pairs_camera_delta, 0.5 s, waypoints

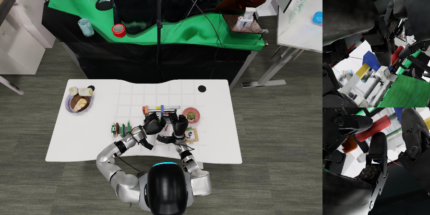R 51 37 970, -41 -72 56, 5 -64 -77, 12, tips -8 78 125, 2 99 123, -44 50 62. L -33 66 958, 2 -45 89, -100 4 4, 63, tips -18 -48 127, -19 -124 126, -52 -47 58. Camera 1077, -2 -42 -91

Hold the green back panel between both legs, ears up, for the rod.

R: position x=-11 y=+1 z=+0 rotation rx=+0.0 ry=+1.1 rz=+0.7 grip=-12 thumb thumb_x=+0 thumb_y=+0 thumb_z=+0 index index_x=+0 index_y=+0 index_z=+0 | L: position x=+0 y=+0 z=+0 grip=-14 thumb thumb_x=+0 thumb_y=+0 thumb_z=+0
